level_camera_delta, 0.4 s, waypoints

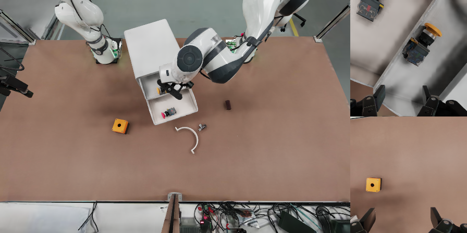R -584 476 259, 1 100 -7, -100 2 9, 85. L 3 640 425, -10 91 40, -80 -31 52, 60. Camera 938, -2 94 33, 100 2 0

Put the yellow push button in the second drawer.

R500500500 L473499496463552506499
